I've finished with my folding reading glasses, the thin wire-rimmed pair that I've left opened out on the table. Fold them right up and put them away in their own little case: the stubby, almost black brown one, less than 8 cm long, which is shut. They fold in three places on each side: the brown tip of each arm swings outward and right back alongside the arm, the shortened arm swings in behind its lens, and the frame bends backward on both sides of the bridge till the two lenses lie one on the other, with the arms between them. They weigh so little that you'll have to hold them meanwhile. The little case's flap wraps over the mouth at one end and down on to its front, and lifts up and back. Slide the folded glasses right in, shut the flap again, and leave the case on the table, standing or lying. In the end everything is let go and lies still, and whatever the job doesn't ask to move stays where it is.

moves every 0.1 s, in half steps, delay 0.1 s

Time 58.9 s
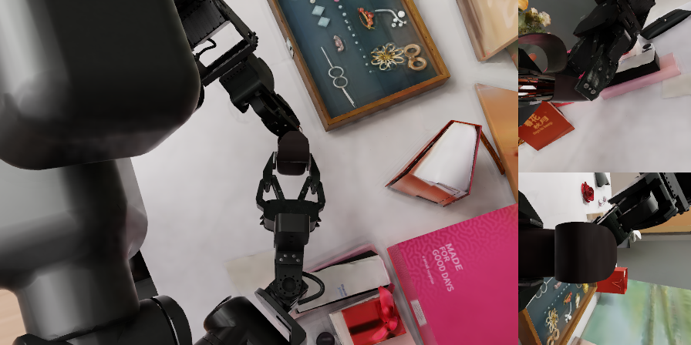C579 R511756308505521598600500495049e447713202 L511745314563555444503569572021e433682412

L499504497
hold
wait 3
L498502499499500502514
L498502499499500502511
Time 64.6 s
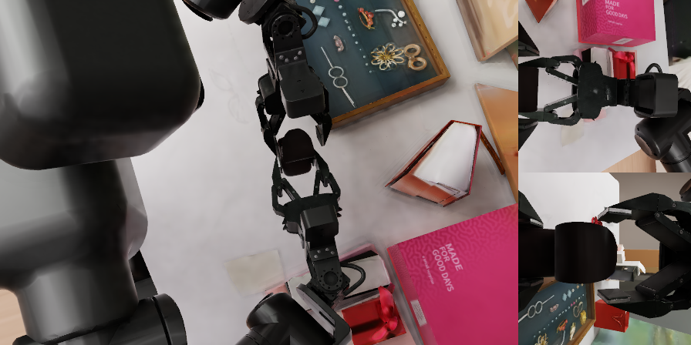C579 R512755308480524595598499521049e461715203 L513737304515576437403501478062e448699396

L502530475499500502495
L502518488500500500495
L499506496500502500495
L500502500500500500495
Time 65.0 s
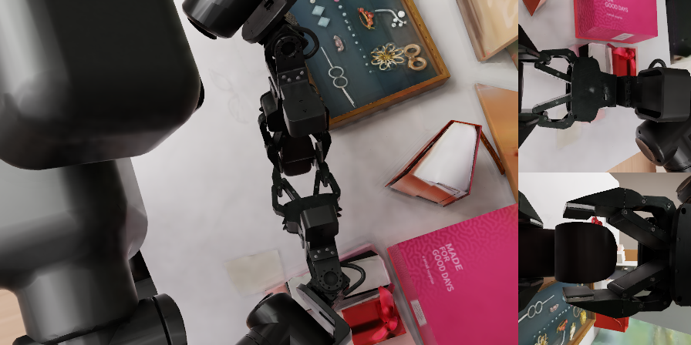C579 R512755308480524595598499521049e461715203 L513741300515576437402500478056e450701393

L499500502502500501495
L501500503502500501495
L501498498500500500495
L501498498500500500495
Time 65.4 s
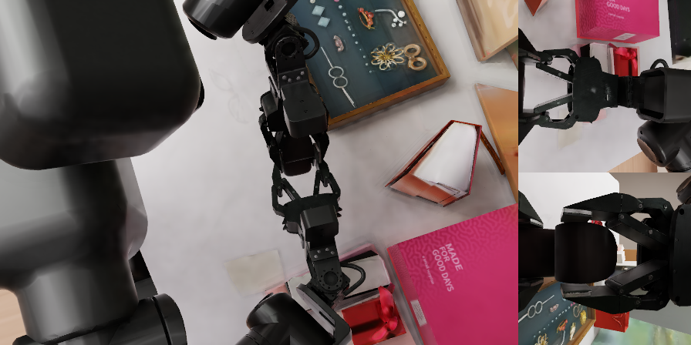C579 R512755308480524595598499521049e461715203 L513742301514577437402500478050e450701393

L500500500500500500495
L500500500500500500495
L500500500500500500495
L497492510489500496508
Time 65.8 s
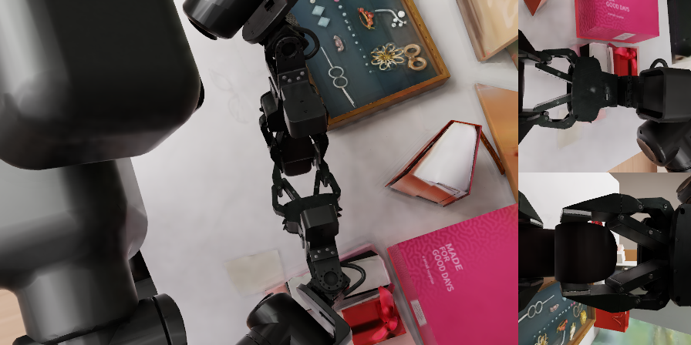C579 R512755308479524595598499521049e461715203 L513742301514576437402500478049e449701394

L496484520478500495500
L493486529476500497500
R503504497 L495490534477498495500
R503504497 L495498536477498495500
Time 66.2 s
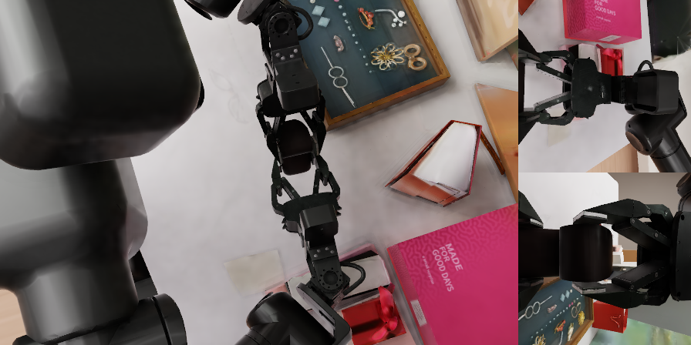C579 R511755308479524595598498522049e461715203 L512738304516566427402501479049e440699398

R503504499 L495506536476498497500
L493514536476498497500
L493520536476498497500
L494526532475498498500
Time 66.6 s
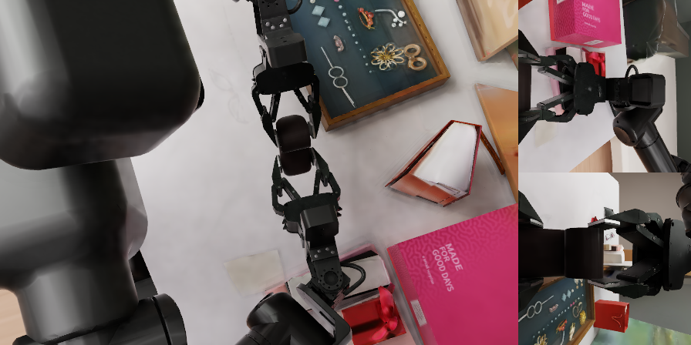C579 R512755308479524595598499522049e461715203 L511738309519550416402502479049e429697401

L495532528477498499500
L495536523478498497500
R500496500 L496538518478498497500
R500496500 L497540510479498500500
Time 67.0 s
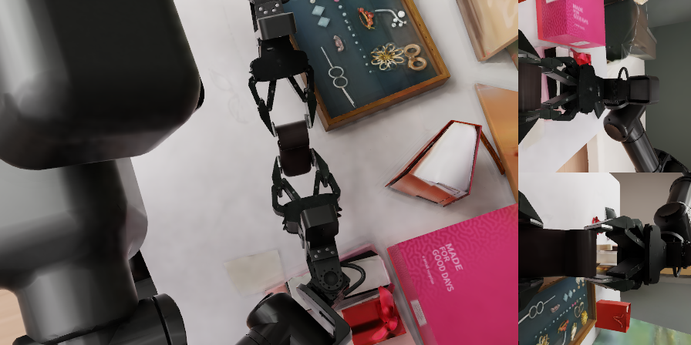C579 R512756308479525595598499521049e461715203 L511742313521533408402502479049e424700399

R500496500 L498536506483498501500
R499496502 L499530504485498500500
R499496502 L497522503491500501500
R499496502 L497520501495500503500
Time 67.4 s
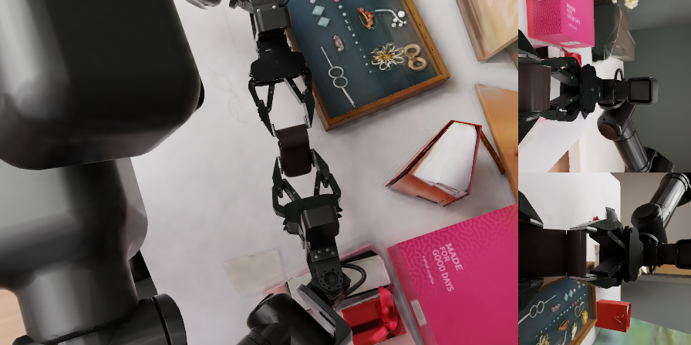C579 R512756308479525595598499521049e461715203 L511747314521521405402501478049e424705394

L499518497494500500500
L499520496490498499500e499522470
L499520496489498501500e500524468
L499520497491500501500
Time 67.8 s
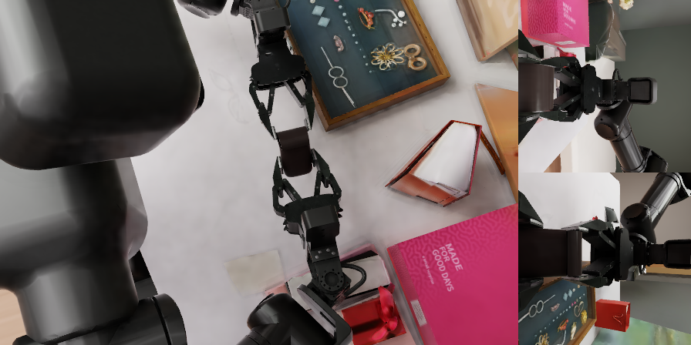C579 R512756308480525595598499521049e461715203 L511749313522514403402502478049e425708390

R497496503 L496516499497500503517
R497496503 L496514499501498503517
R498504499 L497506501500500500512
R501506498
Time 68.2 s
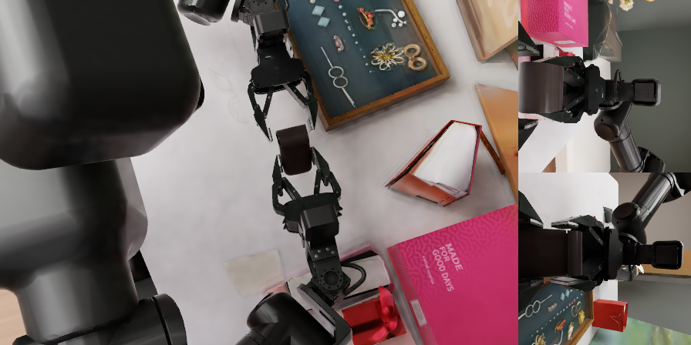C579 R512755308480524595598498521049e461715203 L511751313522512403402501478063e425710387

R501506498
R501504498
hold
hold
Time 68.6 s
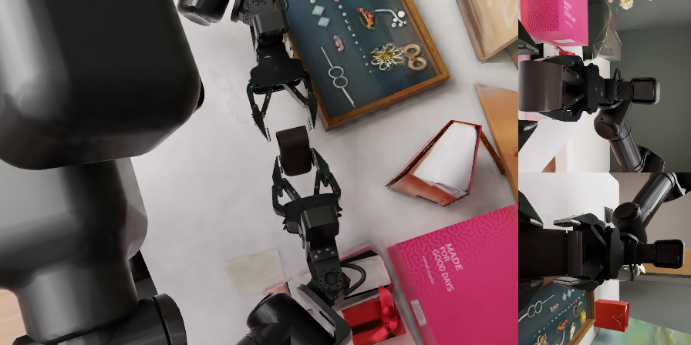C579 R512755308480524595598499521049e461715203 L511751313522512403402501478065e425710388

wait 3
L491496529
L484494556
L483496574
L489498549
L483500547511488506505
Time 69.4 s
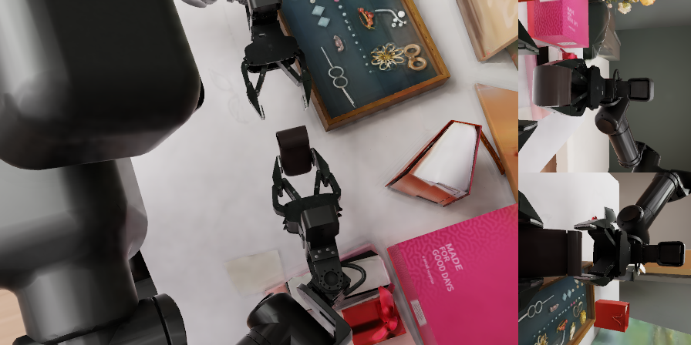C579 R512755308479524595598499521049e461715203 L508749323521512403402501479065e422706392

L476498555520476510505
R498524499487504500490 L465498564525474514509
R497548501473508498490 L461494557523474514507
R491556501467510498490 L461494557523474514509
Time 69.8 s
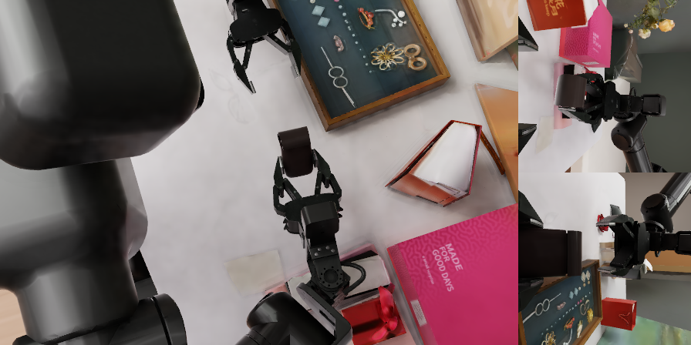C579 R513759308482531593598500519049e461715202 L505749335536527411407498462072e413694402

R489554501469510499490 L460496554525474514506
R489554501469510499490 L460496554525476514509
R491556503469510499490 L458496554523476514506e495384542
R490552505469510499490 L460498554525476514509e517376539
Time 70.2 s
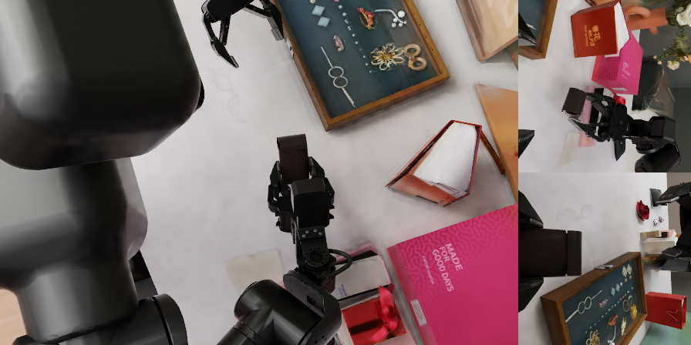C579 R512771307490553584599501511049e459714202 L499748348550545426418498443082e408672413

R490552505470510497490 L458498552524476516506
R493550508470510497490 L472500529513488511500
R493548508473510498490 L481502500
R495526509484506499490 L494502494
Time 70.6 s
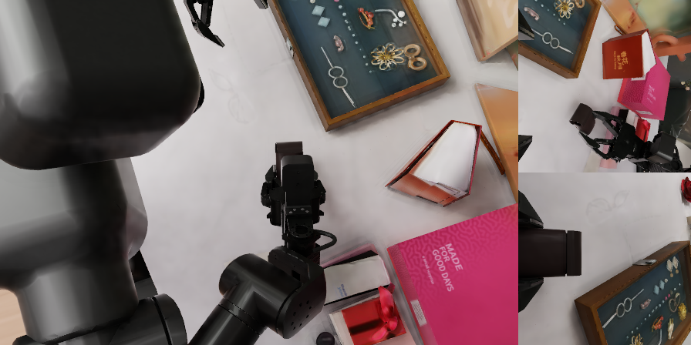C579 R511784307498573568600501502049e459716206 L493748357555558440426500433089e412653418

R494522505490504499490 L497500497
R499526504492502499490
R495522503
R499518504
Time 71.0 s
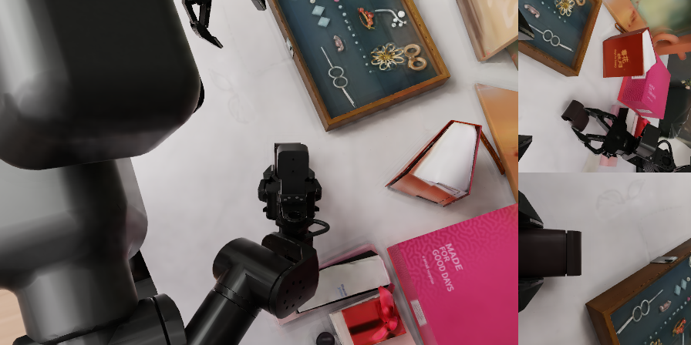C579 R510788308499577564600501500049e459718209 L493748356555558440426500433089e412653418

R499518502
R499518502
R499510502
R497508503
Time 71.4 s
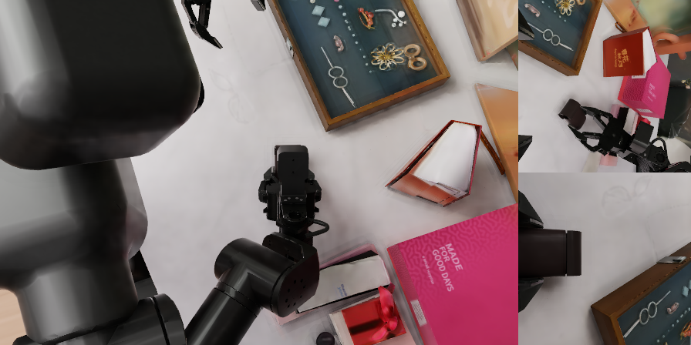C579 R511791307499577563600501500049e459718210 L493748356555558439426500433089e412653418

R497510503
R497514503
R499512504
R499510502
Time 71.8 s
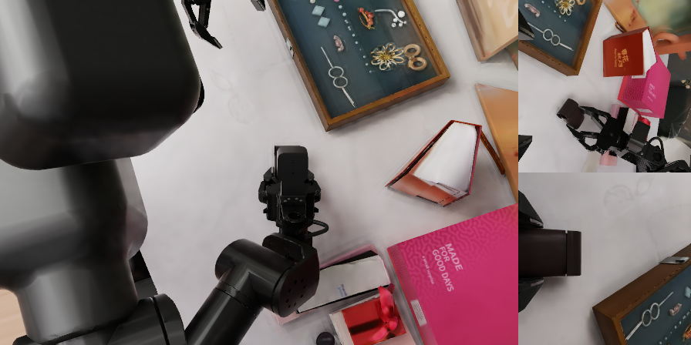C579 R511793308499577564600500500049e460718211 L493748356555558439426500433089e412653418

R498508499
R498506499
R498506499
R498506499
R498506499
R498506499
R498506499
R498506499
R498506499
R499506497
R499506497
R498506499
R497508497498502499525
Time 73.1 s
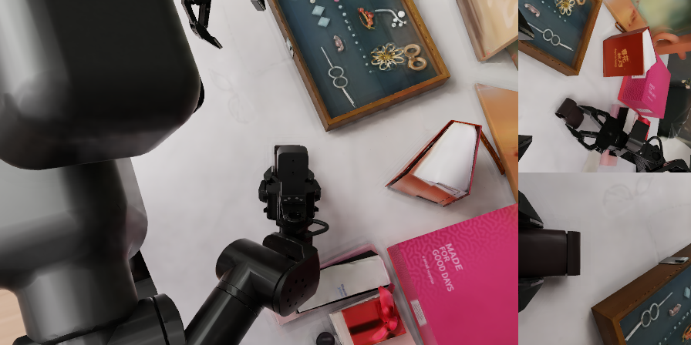C579 R511793308499577564600500501049e460718211 L493748356555558439426500433089e412653418

R493510496498502499525
R493474468497502501521
R493434443499500502506
R500408439
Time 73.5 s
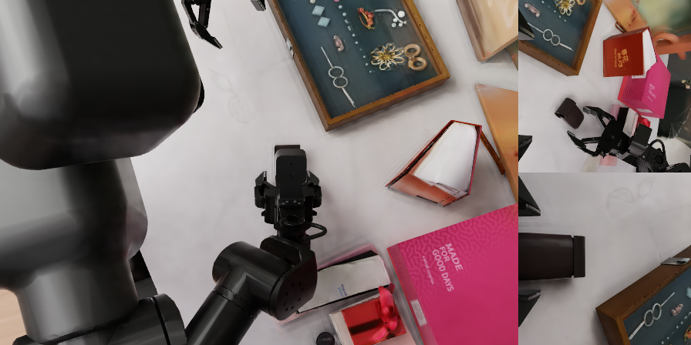C579 R510790304500578563600501500072e458717208 L493748356555558439426500433089e412653418

R497406449
R495400456
R497400455
R498442474
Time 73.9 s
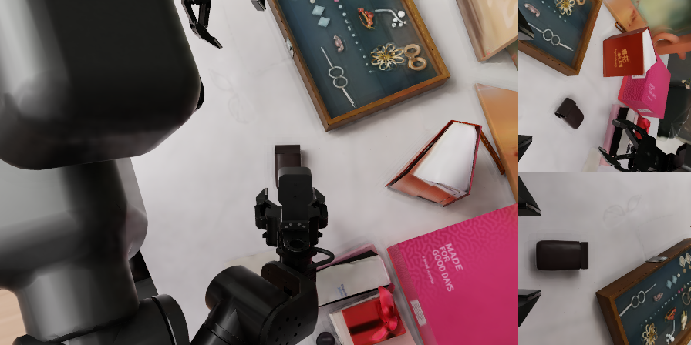C579 R510770294500578563600501500072e456711197 L493748356555558439426500433089e412653418

R499482491
R494502498
R496502499
hold
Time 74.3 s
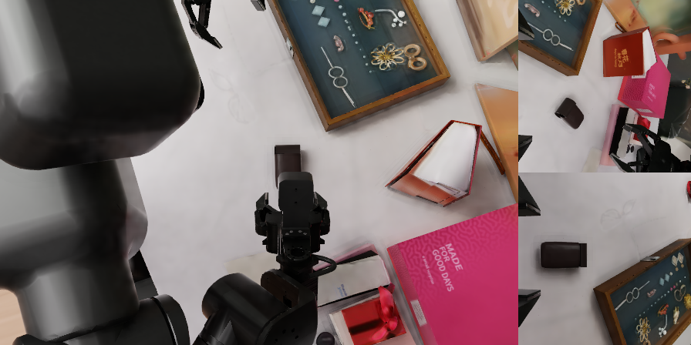C579 R510765292500577563600500500072e455709194 L493748356555558439426500433089e412653418

hold
hold
hold
hold
hold
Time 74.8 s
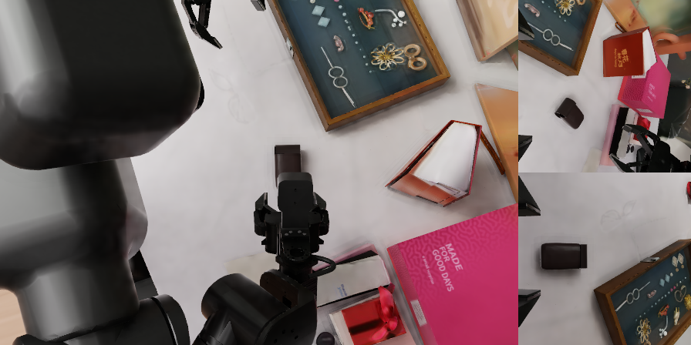C579 R510765292500577563600501500072e455709194 L493748356555558439426500433089e412653418

hold
hold
hold
hold
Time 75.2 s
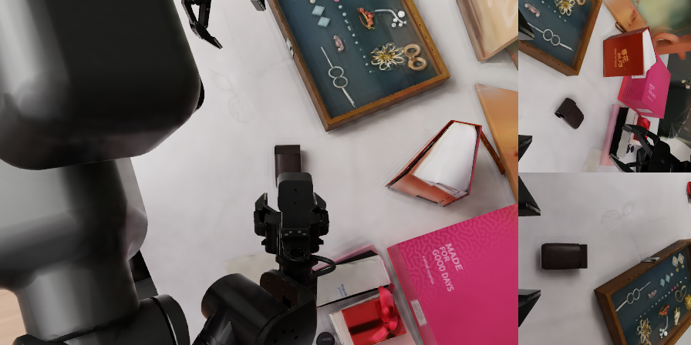C579 R510765292500577563600501500072e455709194 L493748356555558439426500433089e412653418

hold
hold
hold
hold
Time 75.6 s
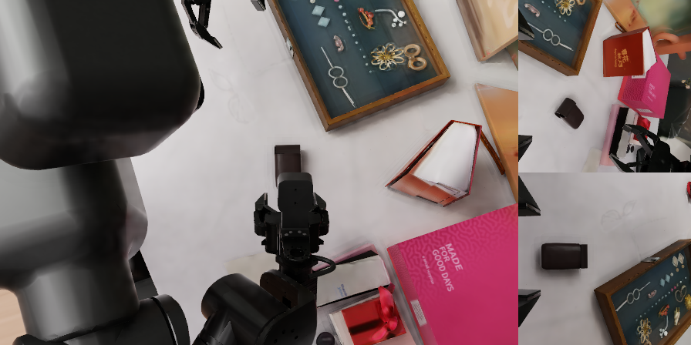C579 R510765292500577563600501500072e455709194 L493748356555558439426500433089e412653418

done
